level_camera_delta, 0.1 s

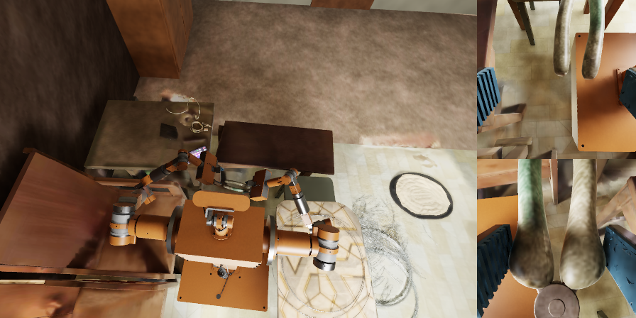R 77 1264 477, -61 78 14, 22 0 98, 57. L -72 1213 526, 58 82 -5, -9 0 -100, 81. Camera 1362, 2 89 46, 100 -2 0

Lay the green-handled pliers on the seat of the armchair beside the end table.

R470493524499488495459 L500499500500500500499
